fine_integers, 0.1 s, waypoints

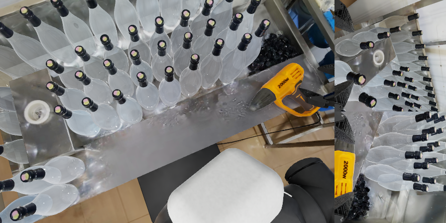R 269 -454 187, 72 30 -63, 41 -91 3, 92. L 272 554 325, 72 -39 -58, -48 -88 0, 92. Camera 201 48 845, 18 -7 -98, -35 -93 0
26913,-45369,18691,-26426,-5830,-12734,9240,27246,55407,32513,25204,-6512,13058,9240

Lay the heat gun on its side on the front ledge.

25873,-48389,17666,-27615,-8857,-10714,9240,27246,55407,32513,25204,-6512,13058,9240
